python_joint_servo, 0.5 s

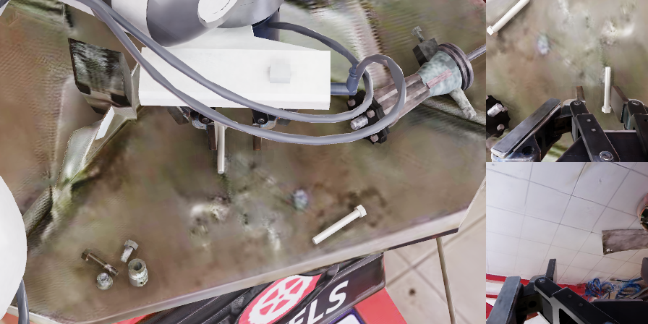R joints -1 -63 -9 -159 -5 126 -6, 351 -437 -99, 49 1 -87, 0 100 1, 88. L joints 19 -3 -17 -85 -3 82 -29, 523 375 20, -1 -4 -100, -50 86 -3, 34. Camera 13 55 810, 50 31 -81, 53 -85 1
right.servo_j([-0.021, -1.107, -0.159, -2.778, -0.085, 2.201, -0.102])
right.gripper.move(0.088)
left.servo_j([0.327, -0.047, -0.304, -1.482, -0.048, 1.435, -0.509])
left.gripper.move(0.034)

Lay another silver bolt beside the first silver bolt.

left.servo_j([0.332, -0.099, -0.299, -1.556, -0.030, 1.475, -0.528])
left.gripper.move(0.033)
